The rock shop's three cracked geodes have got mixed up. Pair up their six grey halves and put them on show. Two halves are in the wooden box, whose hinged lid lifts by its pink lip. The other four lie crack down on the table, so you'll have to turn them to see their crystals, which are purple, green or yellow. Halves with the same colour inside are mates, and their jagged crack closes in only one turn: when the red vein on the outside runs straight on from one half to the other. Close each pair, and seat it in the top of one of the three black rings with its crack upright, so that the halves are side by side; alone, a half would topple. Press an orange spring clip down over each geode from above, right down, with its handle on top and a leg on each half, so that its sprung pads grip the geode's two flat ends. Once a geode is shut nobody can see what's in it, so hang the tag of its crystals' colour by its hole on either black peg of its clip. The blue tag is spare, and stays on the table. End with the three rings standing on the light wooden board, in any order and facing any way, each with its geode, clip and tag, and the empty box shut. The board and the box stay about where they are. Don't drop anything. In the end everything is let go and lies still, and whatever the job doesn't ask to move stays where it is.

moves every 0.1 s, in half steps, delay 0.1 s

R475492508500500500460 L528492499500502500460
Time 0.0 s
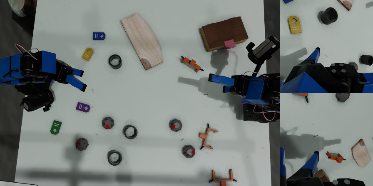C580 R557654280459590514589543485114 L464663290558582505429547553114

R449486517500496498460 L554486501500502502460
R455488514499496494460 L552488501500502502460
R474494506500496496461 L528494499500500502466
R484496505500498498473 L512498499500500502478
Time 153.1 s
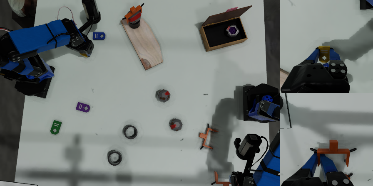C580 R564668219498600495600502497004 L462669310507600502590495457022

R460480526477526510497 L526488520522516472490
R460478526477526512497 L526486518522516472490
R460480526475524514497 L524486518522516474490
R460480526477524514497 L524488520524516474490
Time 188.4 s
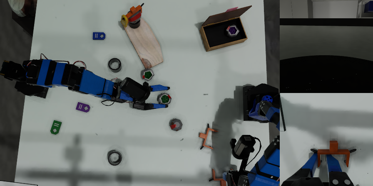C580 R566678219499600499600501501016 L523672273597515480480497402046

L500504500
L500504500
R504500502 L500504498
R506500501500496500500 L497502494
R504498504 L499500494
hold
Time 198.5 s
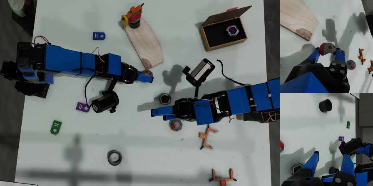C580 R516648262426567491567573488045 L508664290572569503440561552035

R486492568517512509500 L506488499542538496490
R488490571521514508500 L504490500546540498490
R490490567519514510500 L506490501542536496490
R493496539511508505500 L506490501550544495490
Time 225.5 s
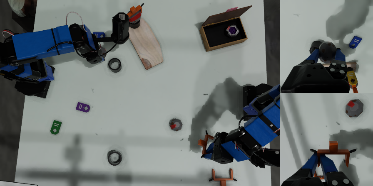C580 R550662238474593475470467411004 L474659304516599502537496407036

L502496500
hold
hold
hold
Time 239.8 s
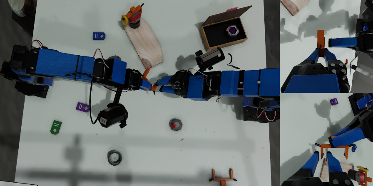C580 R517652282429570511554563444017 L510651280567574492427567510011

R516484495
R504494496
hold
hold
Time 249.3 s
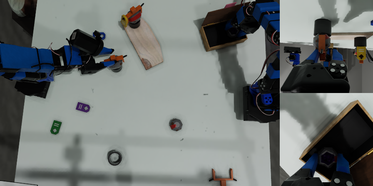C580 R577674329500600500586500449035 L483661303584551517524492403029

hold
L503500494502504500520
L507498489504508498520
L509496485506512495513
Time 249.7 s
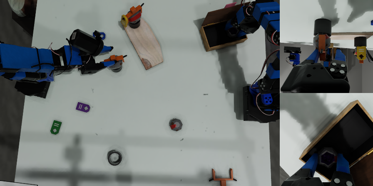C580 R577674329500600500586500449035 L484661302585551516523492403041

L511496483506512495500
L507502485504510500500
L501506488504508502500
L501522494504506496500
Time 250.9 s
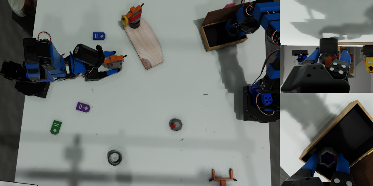C580 R577674329500600500586500449035 L485672299589544512515496401049

L502512498502502496500
L500512498
L500510498500500496500
L502504498
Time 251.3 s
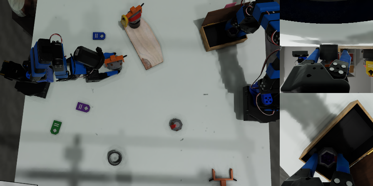C580 R577674329500600500586500449035 L485674299590542512515496401049

hold
hold
hold
L500500504500498500485
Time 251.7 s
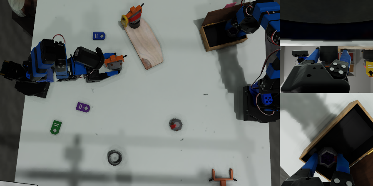C580 R577674329500600500586500449035 L485675299590541512515496401049

L497504510500496502485
L497504510500496504490
L498502504
L498502504
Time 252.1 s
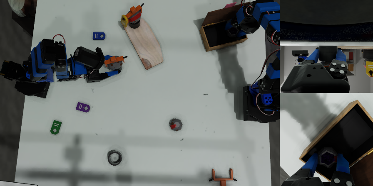C580 R577674329500600500586500449035 L486675299590541512515496401038

L496504504
L496504504500498502506
L496504504
hold
hold
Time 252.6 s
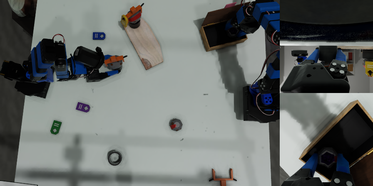C580 R577674329500600500586500449035 L486675300590541513515496401038

hold
R500470500 L500500500500500500490
R500440502502500500490
R499430512508500501490
R501456510508500501490 L502470502500500498490
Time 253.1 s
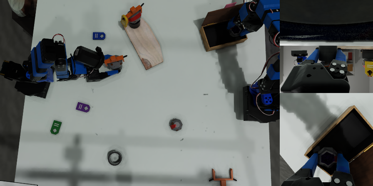C580 R577667328500600497586498449035 L486675300590541513516496401038

R501482506 L506440501501500494490
R500492502 L506454499501500490490
R486494495 L515484513499494494490
R471498487502498500490 L527498528500490500490
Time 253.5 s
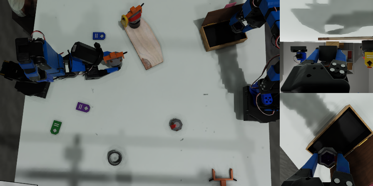C580 R576664328500600499586500449035 L486669301590541514517496401038

R453498474502494500490 L546492540501488494490
R445498465500492500490 L552490543501486494490
R453496470502492500490 L543490536501490494490
R455498468502492502490 L541488534501492494490
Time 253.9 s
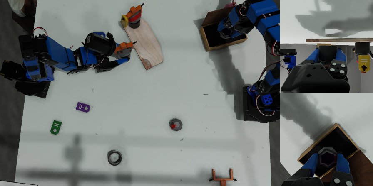C580 R567664323500600499589499454035 L493670308588543522526496404038

R448498461502492502490 L541490536501492494490
R444498457502490502490 L543488536501492492490
R463498471502494502490 L532488523501496494490
R463498473502492502490 L528486520501496494490
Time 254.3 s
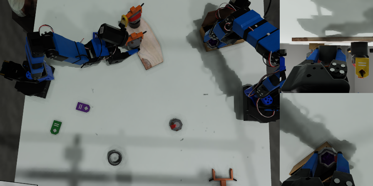C580 R557664315500600499591500459035 L500670315586543528532496405038

R451498464500492500490 L528488522501496494490
R442498459500488500490 L530486525501496494490
R466500475500492500490 L524486516501498494490
R469500471502494502490 L517486509503500492490
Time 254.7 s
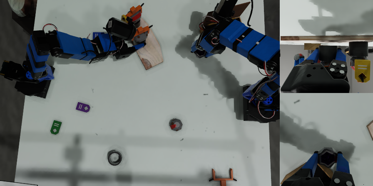C580 R547664307500600499594500466035 L505670320585544530535496406038

R460502457502494502490 L512490505501500494490
R453504448500488502490 L511490505501500494490
R469504467500492502490 L511488505503500494490
R467506469500494502490 L508494503501500494490
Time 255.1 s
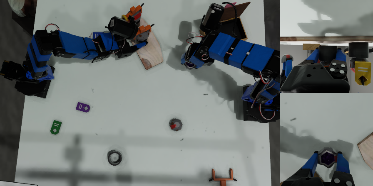C580 R540664299500600499596499471035 L506671320585543531536497407038

R456510460502494502490 L510496501501500494490
R449512450500488502490 L508496501501500494490
R467508469500494502490 L508494501501500494490
R471510466500496502490 L506496501501500494490
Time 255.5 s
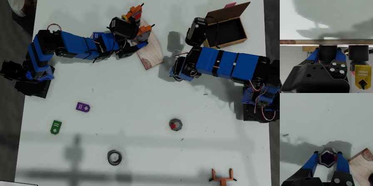C580 R531666290500600500597500477035 L506672321585544531536497407038

R468516459500496500490 L506496501501500494490
R468516455500492500490 L506496499501500494490
R482508478 L506494499501500494490
R484506483500498502490 L504494500
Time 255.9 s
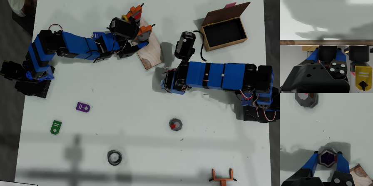C580 R526669282501600500598499481035 L507672321585542531536497407038

R482508480500498504490 L504494500
R484508477 L504494500
R489504489 L504494500
R491506495 L504494500
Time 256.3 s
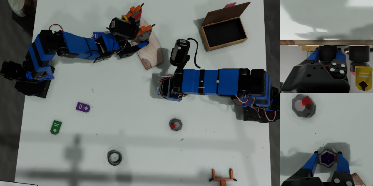C580 R523671278500600500599500483035 L507672321586541531536497407038

R494510497 L502496500
R498512496
R500512500500500500490
R504514502
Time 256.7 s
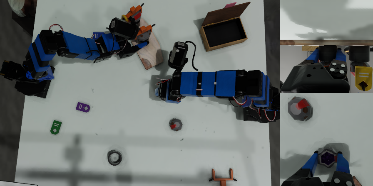C580 R522673277499600500599501483035 L507672321586541531536497407038

R504516502
R502512500
R502506500
hold
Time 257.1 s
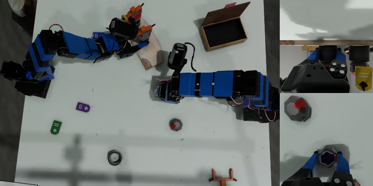C580 R522675277499600500599501484035 L507672321586541531536497407038

hold
hold
hold
hold
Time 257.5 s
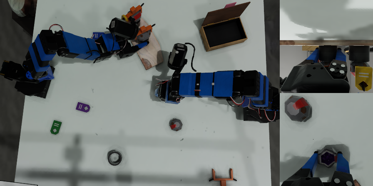C580 R522675277499600500599501484035 L507672321586541531536497407038

hold
R500500502500502500514 L500500500500500500514
R500500502500502500512 L500500500500500500509
R500500500500500500510 L500500500500500500505
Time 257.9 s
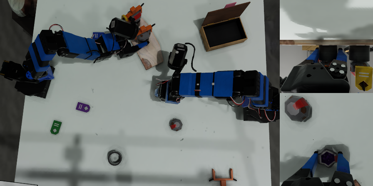C580 R522675277499600500599501484040 L507672321586540531536497407043

hold
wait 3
R500498500 L501502494500502500500
R502496500 L503502488500504500500
R502496500 L505500488500504500500
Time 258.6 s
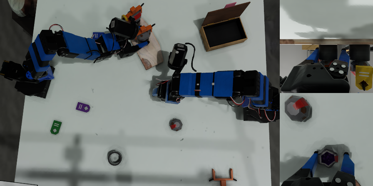C580 R522675277499600500599501484046 L507672321586540531536497407046

L503500490
L501502494
L500502496
hold
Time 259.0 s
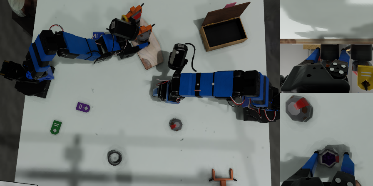C580 R523675277500600500599500484046 L508672320587539531535497406046

hold
hold
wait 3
R500480500500500502500 L475490488500500502500
R498460500 L448482479498500504500
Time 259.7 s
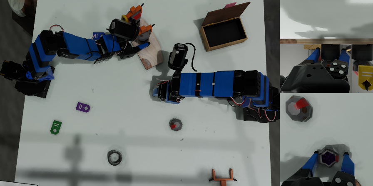C580 R523674277499600500599501483046 L507671320587540530534497406046

R496458500 L446482479
R505480489500506502500 L450484480
R512496479500514502500 L452480482
R524504460500520500500 L471492470501508508500
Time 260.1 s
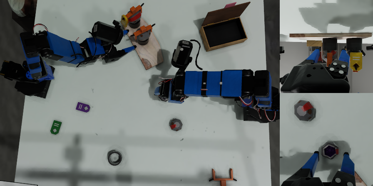C580 R524668276500600500598500479046 L496667316586541530534497406046

R532502449500524502500 L488506459499518516500
R535502443500524500500 L494506450502522520500
R537502440500524500500 L491504445504526520500
R526500455500514502500 L492504461503520514500
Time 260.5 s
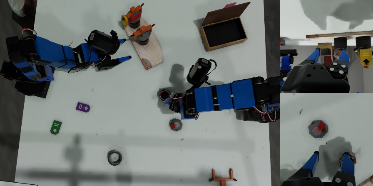C580 R531669266500600500592500460046 L494666306586548519521500402046

R510500481 L488506461503520516500
R500500496 L485506445506528520500
L482504439508532521500
L479504444508532521500
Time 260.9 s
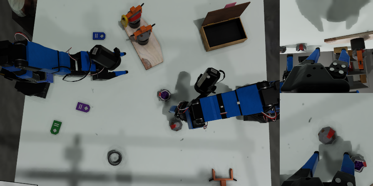C580 R534669262500600500590500456046 L491667296582557505502505400046

L475504448508532519500
L471506450510532519500
L470504453510532519500
L470502455510532519500
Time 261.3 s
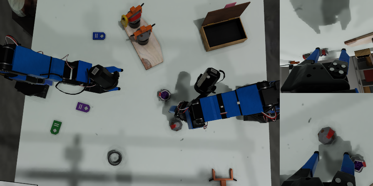C580 R534669262500600500590500456046 L486667284573568490477510403046

L466504457512534517500
L464504459512534517500
L466500461511534515500
L469498463511534513500
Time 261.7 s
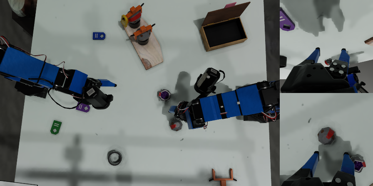C580 R534669262499600500590500456046 L479667275559578479452513413046

L467498467511532513500
L465498469511532513500
L465496473513534511500
L464496475513534511500
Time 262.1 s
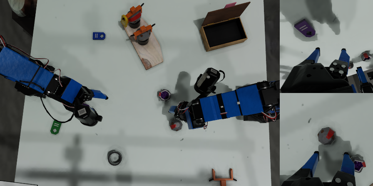C580 R534669262499600500590500457046 L471668268544586474431514429046

L462498477513534511500
L462498479513534509500
L462498483513534509500
L463496485513534509500
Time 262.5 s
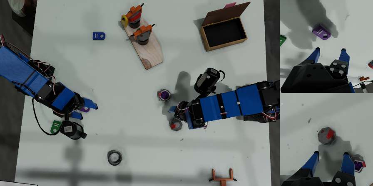C580 R534669262499600500590500457046 L463668263530592473414513451046

L463496487513534509500
L461498491515534509500
L463498495513532509500
L470496497511528507500
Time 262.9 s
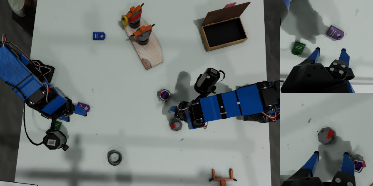C580 R534669262499600500590500457046 L454668261516596477404510475046

L478496496508522503500
L484496497506518503500
L484498501506516503500
L486498501506516503500
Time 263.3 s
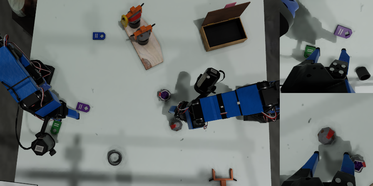C580 R534669262499600500590500457046 L450668261510598482401508491046

L486498499506514503500
L488498499504510502500
L490498501504510502500
L488498503506514503500
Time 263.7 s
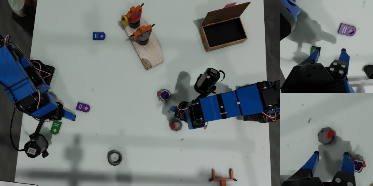C580 R534669262499600500590500457046 L447668261507599484400507501046

L492498503504508502500
hold
hold
hold
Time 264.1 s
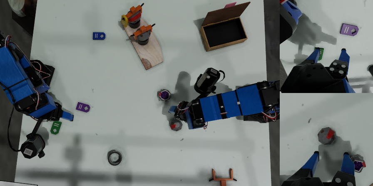C580 R534669262499600500590500457046 L446668261505599486400506505046

R494506474500490500500 L491508491508512503488
R488510453500480498500 L484518479515520507488
R491508467500486498500 L489514485511514505492
R495506484500494500500 L490514483508512503500
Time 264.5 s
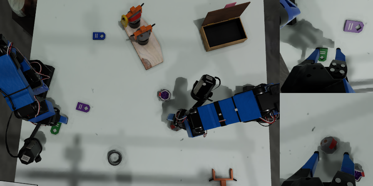C580 R532670257499600500593501464046 L443670259501600493401502514035

R495508490 L486522479512516505500
R495506494 L491514485508510503500
R500514498 L495514494
R502522500500498498500 L498518500502500500500
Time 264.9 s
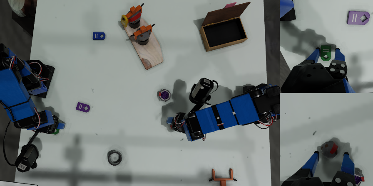C580 R532671255499600500594501465046 L441673256498600499403498523034

R506522501 L496520504
R504518502 L497518506
R506514501 L499510506
R502514502 L498504504
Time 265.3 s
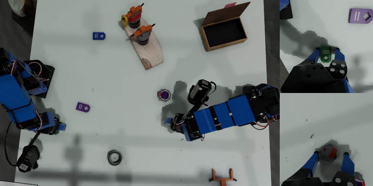C580 R531673255497600499594502465046 L441676255498600499403498524034

R500516500 L498504504
R498516498 L500504504
R496514498 L500504504
R496508498 L500504504
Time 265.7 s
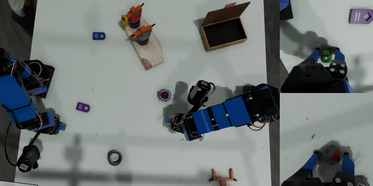C580 R532677255500600500594500465046 L441676256498600499403498524034

R498504500
hold
hold
hold
hold
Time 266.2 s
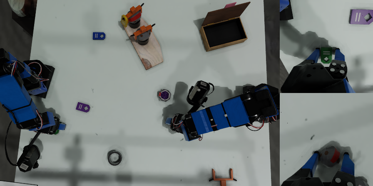C580 R532677255500600500594500465046 L441677256498600500403498524034

hold
hold
R496502504500502500460 L504498498500498500466
R495502509500506500460 L510498495498496500466
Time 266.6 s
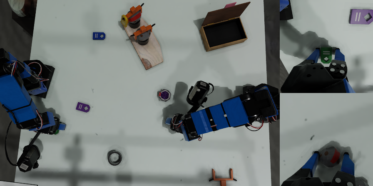C580 R532677255500600500594500465040 L441676255498600499403498523029

R499502506500504500466 L506500497500498500478
R498500504500502500466 L502500500502498500478
R500500504500502498466 L502500500502498500478
R500502504
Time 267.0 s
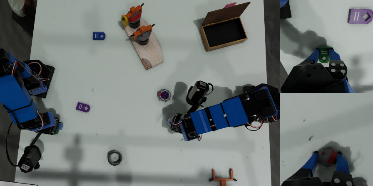C580 R531677255500600500594500465035 L442676255498600499403499522023

hold
hold
hold
hold
